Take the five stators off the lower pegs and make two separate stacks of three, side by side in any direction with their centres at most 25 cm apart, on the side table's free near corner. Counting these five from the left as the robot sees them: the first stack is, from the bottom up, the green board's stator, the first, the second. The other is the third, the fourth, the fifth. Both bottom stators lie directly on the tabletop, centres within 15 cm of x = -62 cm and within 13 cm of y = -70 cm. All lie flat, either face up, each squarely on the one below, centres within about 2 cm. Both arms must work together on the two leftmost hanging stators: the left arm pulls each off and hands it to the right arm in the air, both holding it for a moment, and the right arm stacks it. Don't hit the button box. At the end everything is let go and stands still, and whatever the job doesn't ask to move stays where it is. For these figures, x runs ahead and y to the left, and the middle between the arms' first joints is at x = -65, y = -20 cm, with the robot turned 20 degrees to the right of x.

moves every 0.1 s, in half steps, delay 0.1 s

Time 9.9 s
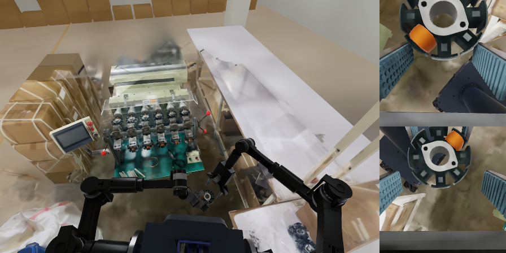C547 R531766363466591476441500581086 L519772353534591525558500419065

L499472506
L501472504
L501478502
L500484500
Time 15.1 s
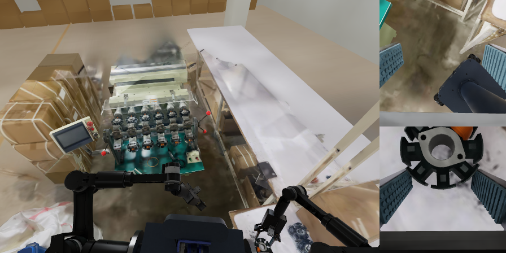C547 R602800307483591462409500541068 L514753349536590524559498419083

L534496504489494483500
L543496509484490477500
L550492514482486471500
L553486522481484467500
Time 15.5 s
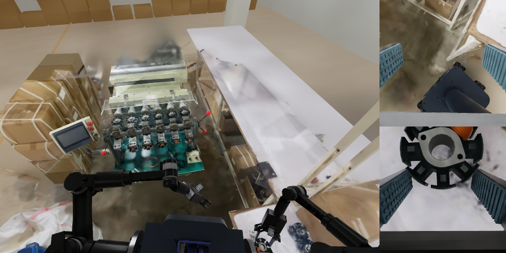C547 R602800307483591462409500541068 L523752351549585518563479425083

L555482530480482465500
L552480543477478462500
L546476558476474457500
L536474574475470456500
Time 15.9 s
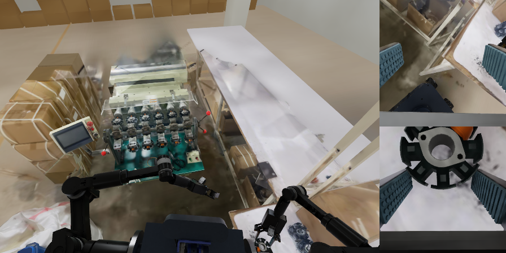C547 R602800307483591462409500541068 L535746362573567515562445444083

L523472589477466455500
L503478607478462456500
L482484622479460458500
L459492632481456457500
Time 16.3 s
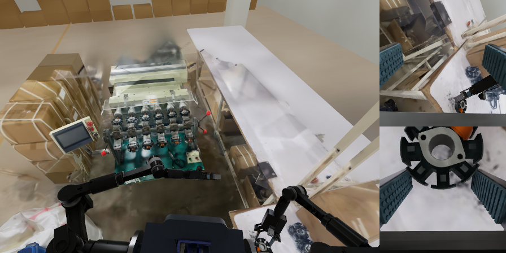C547 R602800307483591462409500541068 L536742382585546526553421469083

L434502639482454458500
L407516640485452461500
L384526641487450464500
L361536631491448469500
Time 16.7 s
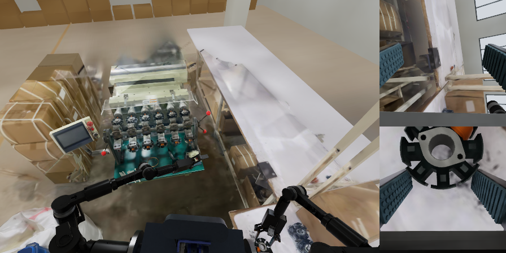C547 R602800307483591462409500541068 L514744416579523556530405497083

L340546620495448471500
L323552605496450475500
L310558585498452481500
L306558565502452483500
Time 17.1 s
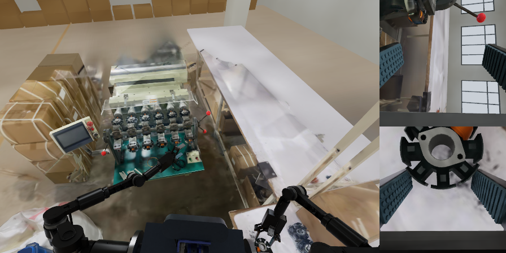C547 R602800307483591462409500541068 L475755437556512582511401507083

L306556545503454488500
L309550529504458489500
L318546512505462493500
L331540499506464498500
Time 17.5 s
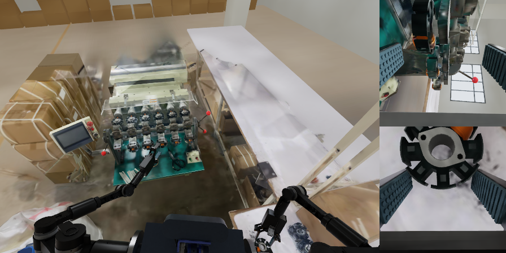C547 R602800307483591462409500541068 L439765443532506595502400506083

L347530491506468498500
L369522484507474499500
L388516482506480501500
L414512484506484501500
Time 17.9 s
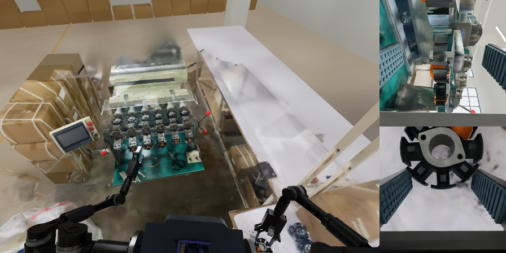C547 R602800307483591462409500541068 L411770440513502599500400502083

L439508487504488502500
L467504491501494502500
L488502497
hold
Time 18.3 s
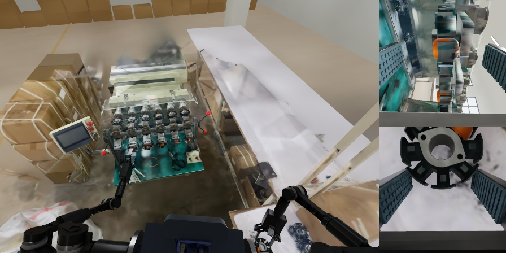C547 R602800307483591462409500541068 L401771438507500600501400500083

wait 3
R499504498 L501498502500500500492
R499510498 L501496504500500500493
R500512500500498500490 L502498506502498499494
R500510500 L502498506
